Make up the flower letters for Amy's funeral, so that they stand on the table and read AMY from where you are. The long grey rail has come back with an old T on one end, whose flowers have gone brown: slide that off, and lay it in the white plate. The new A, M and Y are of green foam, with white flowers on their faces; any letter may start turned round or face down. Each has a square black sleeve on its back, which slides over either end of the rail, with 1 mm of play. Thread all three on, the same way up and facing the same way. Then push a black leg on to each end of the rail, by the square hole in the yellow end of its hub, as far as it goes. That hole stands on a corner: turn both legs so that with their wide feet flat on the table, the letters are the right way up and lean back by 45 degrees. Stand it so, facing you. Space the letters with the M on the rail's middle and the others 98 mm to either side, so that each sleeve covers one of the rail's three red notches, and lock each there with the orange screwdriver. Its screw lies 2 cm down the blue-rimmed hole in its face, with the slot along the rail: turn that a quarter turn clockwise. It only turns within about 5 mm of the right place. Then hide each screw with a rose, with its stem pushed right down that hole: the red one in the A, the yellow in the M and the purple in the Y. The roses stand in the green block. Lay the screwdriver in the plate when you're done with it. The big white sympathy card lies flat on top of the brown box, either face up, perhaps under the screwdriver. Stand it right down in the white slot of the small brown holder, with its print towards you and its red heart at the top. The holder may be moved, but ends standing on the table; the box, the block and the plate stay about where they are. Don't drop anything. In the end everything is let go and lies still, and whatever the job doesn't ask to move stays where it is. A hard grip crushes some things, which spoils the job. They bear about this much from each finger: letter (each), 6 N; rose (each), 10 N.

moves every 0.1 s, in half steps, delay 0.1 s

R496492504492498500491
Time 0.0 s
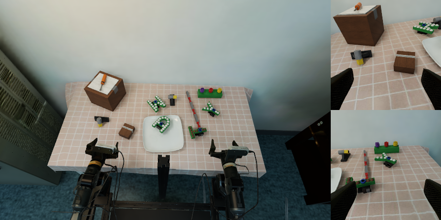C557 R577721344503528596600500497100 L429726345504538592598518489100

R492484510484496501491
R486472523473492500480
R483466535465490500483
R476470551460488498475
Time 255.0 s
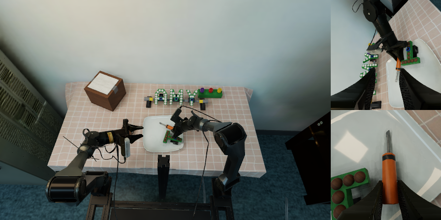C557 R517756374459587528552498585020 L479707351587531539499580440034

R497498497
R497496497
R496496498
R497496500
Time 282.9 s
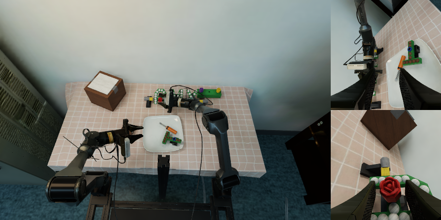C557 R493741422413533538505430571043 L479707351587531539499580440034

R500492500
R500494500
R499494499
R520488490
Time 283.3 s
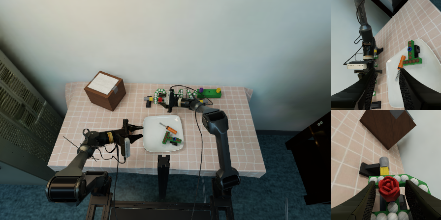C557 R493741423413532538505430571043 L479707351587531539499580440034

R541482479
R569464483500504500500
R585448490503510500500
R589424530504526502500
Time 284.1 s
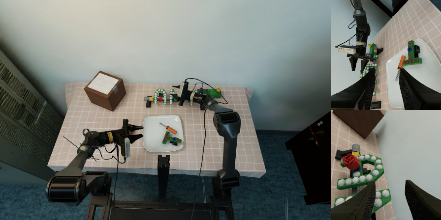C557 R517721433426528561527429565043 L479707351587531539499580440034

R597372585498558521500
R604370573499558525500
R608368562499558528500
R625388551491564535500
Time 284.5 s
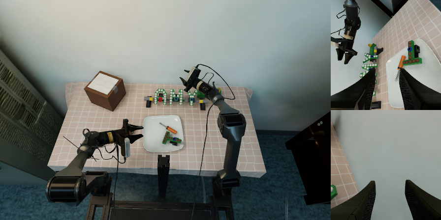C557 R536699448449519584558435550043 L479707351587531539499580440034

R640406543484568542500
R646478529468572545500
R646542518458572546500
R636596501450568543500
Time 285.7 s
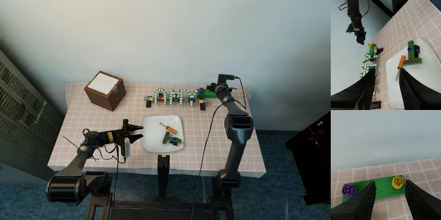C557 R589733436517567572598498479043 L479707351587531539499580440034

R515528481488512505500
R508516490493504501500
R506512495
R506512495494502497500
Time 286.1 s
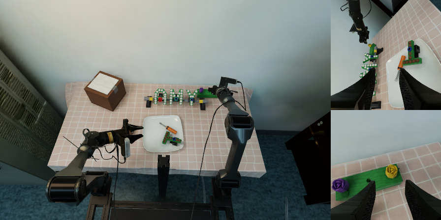C557 R590734435517570570597500476043 L479707351587531539499580440034

R506510495496502496500
R504508496
R501504499
R499504499
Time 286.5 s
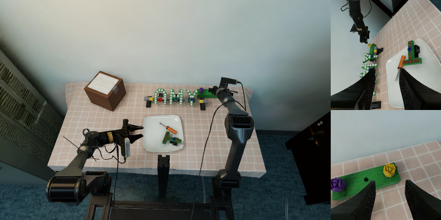C557 R591735434519570569597499475043 L479707351587531539499580440034

R499504499
hold
hold
hold
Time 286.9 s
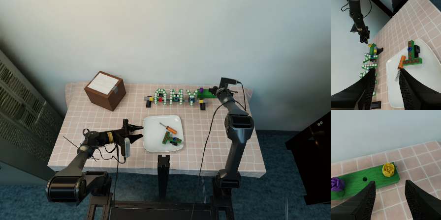C557 R591735434519570569597498475043 L479707351587531539499580440034

hold
R503516521500506500500
R508530541500512503500
R510538556501516501500
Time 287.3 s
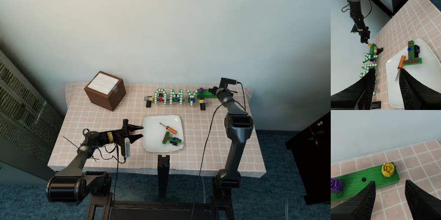C557 R592739436521571567596498472043 L479707351587531539499580440034

R510538559503514500500
R510530550503510500500
R509524543
R507514531
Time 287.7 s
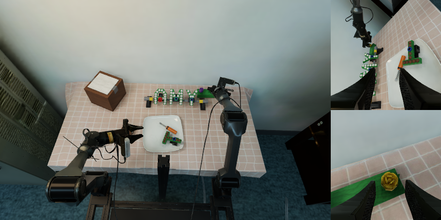C557 R594746444526571566594498466043 L479707351587531539499580440034

R506508524
R504500516
R501494510
R503490506
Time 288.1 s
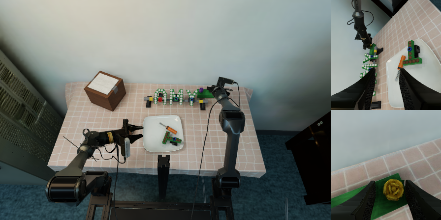C557 R594749447525571566594497466043 L479707351587531539499580440034

R501490504
R501490504
R503490503
R503494503
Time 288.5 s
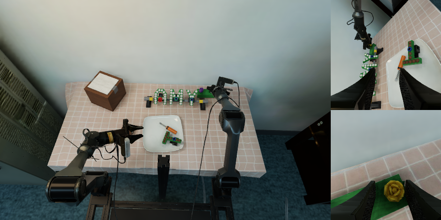C557 R594748447525571566594498466043 L479707351587531539499580440034

R501496501
R503496500
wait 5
R502500496500506506500
R503502492498512510500
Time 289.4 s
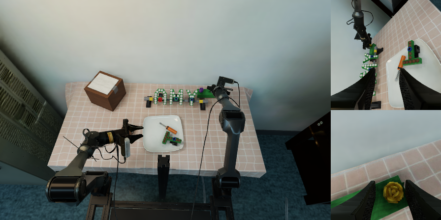C557 R594748447525571566594498466043 L479707351587531539499580440034

R505502493498510507500
R503500497500506506500
R503496500
R501496501
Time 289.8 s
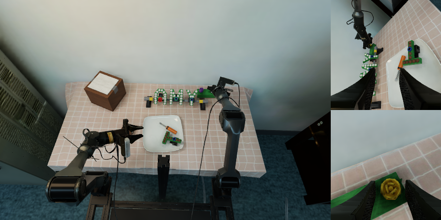C557 R595749446526572564592501462043 L479707351587531539499580440034

R499494501
R499494501
R499496501
R499496501
R499496501
R499496501
R499496501
hold
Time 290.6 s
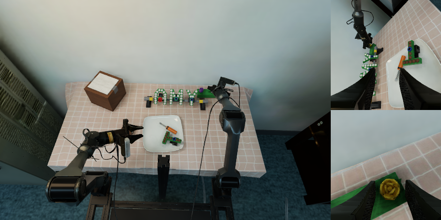C557 R595749446526572564592501461043 L479707351587531539499580440034

hold
hold
hold
R499500501500500500481
R499500501500500500481
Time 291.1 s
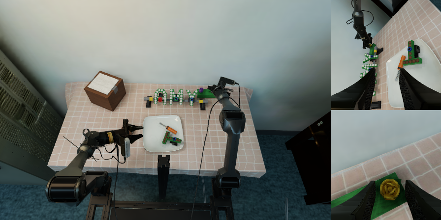C557 R595748446526572564592501461030 L479707351587531539499580440034

R499500501500500500491
hold
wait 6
R500488500
R500474500501500499500
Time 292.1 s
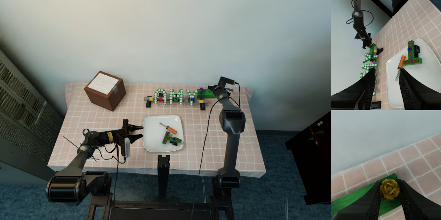C557 R595748446526572564592502461026 L479707351587531539499580440034

R500462500
R500454500
R500440500
R500432500
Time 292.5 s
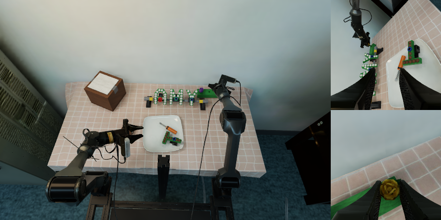C557 R595740447526571565592502460026 L479707351587531539499580440034

R491414508506490492500
R481400515512480484500
R459378526524466473500
R440362536534454463500
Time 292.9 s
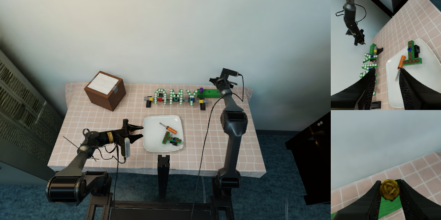C557 R593727449525566571595499467026 L479707351587531539499580440034

R420348537542446457500
R409342534545442451500
R401346520545442448500
R395352509546444447500
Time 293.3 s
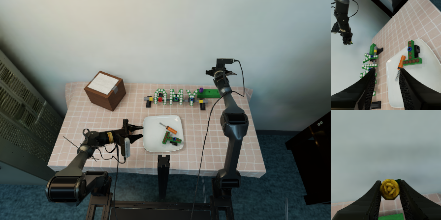C557 R580701457513542590598481495026 L479707351587531539499580440034

R377384490542438442500
R358412475538434438500
R357496462521434440500
R363566454507438445500
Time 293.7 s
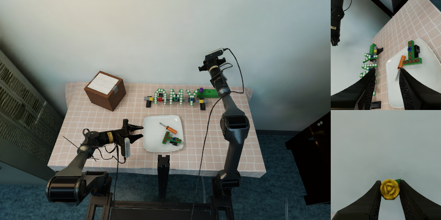C557 R560684456489521597585451520026 L479707351587531539499580440034

R379614442495442453500
R391632434491446460500
R399628422490446466500
R399620413490444468500
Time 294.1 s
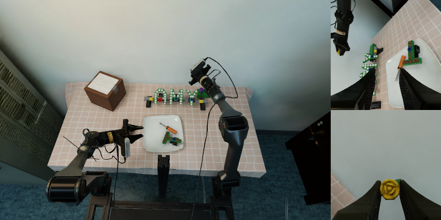C557 R540707444464534587559436549026 L479707351587531539499580440034

R404612401491444473500
R407610390491444476500
R419600387492446480500
R428588392492450485500
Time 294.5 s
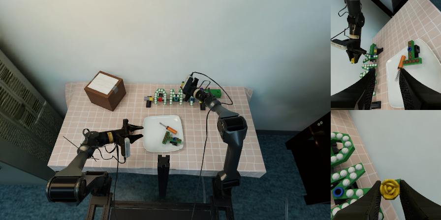C557 R527723429447544573535433566026 L479707351587531539499580440034

R447566413493462490500
R459548432496470493500
R476538468497482497500
R487536495499488499500
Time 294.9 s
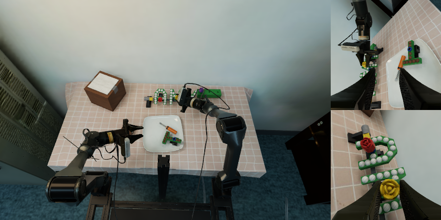C557 R520732419438548562521434572026 L479707351587531539499580440034

R493530501499492499500
R496524498
R496514496
R496510496
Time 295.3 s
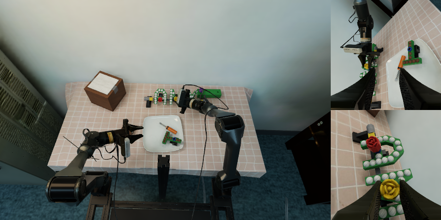C557 R519734419437549561519434573026 L479707351587531539499580440034

R496508496
R497510494
R497510494
R500506497
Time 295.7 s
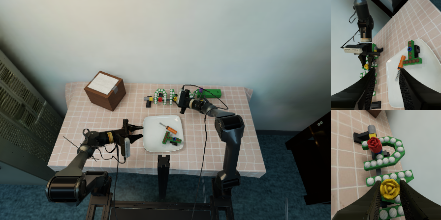C557 R518735419436548560518434573026 L479707351587531539499580440034

R501504499
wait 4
R503506503499502501500
R505510506
R507512507498500504500
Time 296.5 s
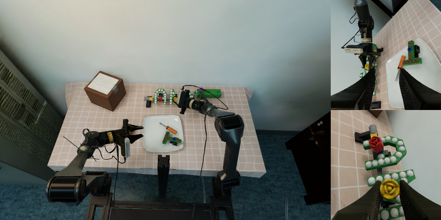C557 R519737419436549559518435574026 L479707351587531539499580440034

R505510512
R504506516
R502506517
R504506513
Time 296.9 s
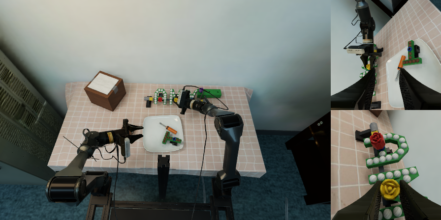C557 R519738420434548558519435574026 L479707351587531539499580440034

R504506510
R504508507
R505506506
R505504506
